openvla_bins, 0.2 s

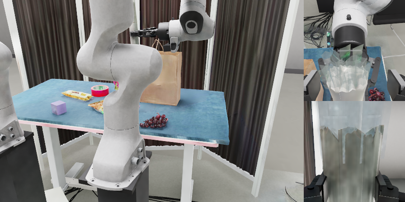R -71 -296 1073, -96 -2 27, -27 34 -90, 41. L -109 -441 1019, 74 67 3, -28 34 -90, 66. Camera 504, 0 -93 -37

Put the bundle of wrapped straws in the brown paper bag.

128 128 128 128 128 128 4 131 131 128 128 128 128 198
